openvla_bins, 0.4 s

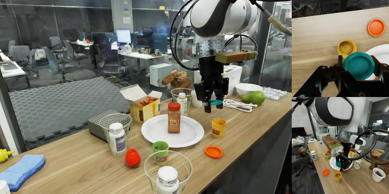R 226 37 613, 13 98 16, -85 19 -48, 50. Camera 368, -4 -93 -37

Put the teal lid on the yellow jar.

130 128 129 127 128 127 32
